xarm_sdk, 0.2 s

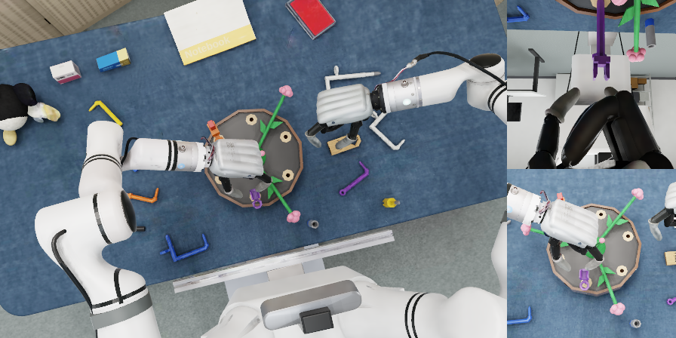R 317 -150 203, -75 28 -60, 32 95 5, 32, tips -22 100 118, -37 127 139, -30 83 79, -44 83 63, -60 81 54. L 259 43 186, -83 -3 -56, 4 -100 0, 31, tips 18 96 122, 42 124 140, 32 81 77, 43 81 61, 56 86 48. Camera 225 42 1008, 10 -2 -99, -24 -97 0
right.set_servo_cartesian([317.4, -150.4, 202.8, 175.5, -52.7, 164.9])
right.set_gripper_position(270)
right.move_thumb(-21.5, 99.6, 118.0)
right.move_index(-37.5, 127.4, 139.0)
right.move_middle(-30.5, 82.7, 79.1)
right.move_ring(-44.2, 83.4, 63.2)
right.move_little(-60.2, 81.0, 54.0)
left.set_servo_cartesian([259.3, 43.3, 186.0, -179.6, 55.9, 2.6])
left.set_gripper_position(265)
left.move_thumb(18.0, 96.3, 122.4)
left.move_index(41.6, 124.0, 140.5)
left.move_middle(31.6, 80.5, 76.7)
left.move_ring(42.8, 80.7, 61.3)
left.move_little(56.0, 86.0, 48.3)

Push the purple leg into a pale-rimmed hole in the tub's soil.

right.set_servo_cartesian([317.5, -150.6, 202.6, 175.6, -52.7, 164.8])
right.set_gripper_position(333)
right.move_thumb(-21.4, 100.0, 117.5)
right.move_index(-37.5, 126.6, 138.8)
left.set_servo_cartesian([255.8, 37.9, 181.8, -179.8, 57.5, 0.9])
left.set_gripper_position(317)
left.move_thumb(17.9, 96.5, 122.0)
left.move_index(41.6, 123.5, 140.3)
